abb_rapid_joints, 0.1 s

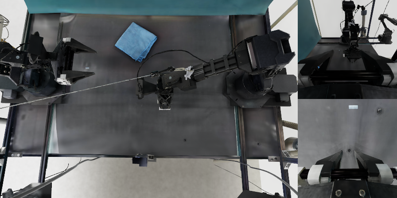R joints 7 19 18 1 53 6, -52 -79 24, 0 1 -100, 100 1 0, 29. L joints -2 -55 68 -1 -12 0, -4 175 295, -2 -100 -1, -100 2 1, 69. Camera -268 -18 925, 22 1 -98, 1 -100 0
T_ROB_R: MoveAbsJ [7.1,18.9,17.6,1.0,52.8,5.9], vmax, fine, tool0;
T_ROB_R: g_MoveTo 29.1;
T_ROB_L: MoveAbsJ [-1.5,-55.5,68.0,-0.7,-11.8,0.2], vmax, fine, tool0;
T_ROB_L: g_MoveTo 69.1;

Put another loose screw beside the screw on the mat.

T_ROB_R: MoveAbsJ [6.9,20.7,18.0,1.0,51.7,5.6], vmax, fine, tool0;
T_ROB_R: g_MoveTo 30.3;
